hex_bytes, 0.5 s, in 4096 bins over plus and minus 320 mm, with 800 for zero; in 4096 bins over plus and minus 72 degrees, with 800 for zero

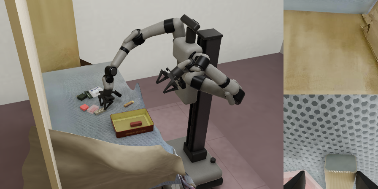R -251 1205 1622, -28 94 -18, 60 2 -80, 45. L 104 875 1355, -74 62 -26, 36 4 -93, 89. Camera 1233, 0 56 83, 100 0 0

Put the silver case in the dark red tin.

7F280081380C80A7FBFFF80080080080080080001E
